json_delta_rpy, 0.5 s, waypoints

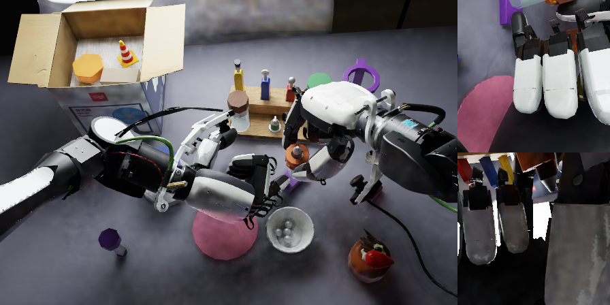R 468 -52 70, -23 84 -49, -96 -27 -1, 32, tips 40 99 68, 43 42 73, 22 73 5, 37 71 -9, 48 71 -25. L 484 1 40, 52 -25 -82, -66 -73 -19, 87, tips 39 -130 73, 40 -17 78, 22 -72 11, 34 -72 -3, 47 -70 -18. Camera 136 -7 712, 47 7 -88, 1 -100 -8

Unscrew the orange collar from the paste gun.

{"right": {"position": {"x": 3.6, "y": -2.2, "z": -0.3}, "rotation": {"roll": -0.3, "pitch": 0.5, "yaw": 17.1}, "grip": 0.24, "thumb": {"thumb_x": 0.0, "thumb_y": 0.3, "thumb_z": 0.0}, "little": {"little_x": -0.1, "little_y": 0.0, "little_z": -0.1}}, "left": {"position": {"x": 0.0, "y": 0.4, "z": -3.0}, "rotation": {"roll": 1.0, "pitch": 0.2, "yaw": 0.4}, "grip": 0.98, "thumb": {"thumb_x": 0.0, "thumb_y": 0.1, "thumb_z": 0.0}, "ring": {"ring_x": -0.1, "ring_y": 0.0, "ring_z": -0.1}}}
